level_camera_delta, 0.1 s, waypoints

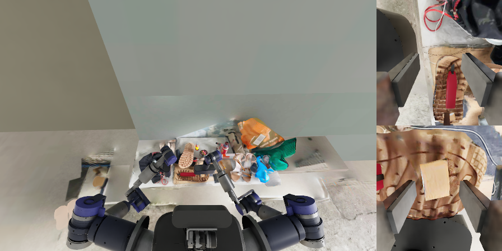R 133 1279 561, -1 99 10, 100 0 7, 47. L -130 1169 537, 0 100 0, 1 0 100, 44. Camera 1339, 1 76 65, 100 -1 0

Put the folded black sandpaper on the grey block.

R500493499500499499499 L499500501500500499498
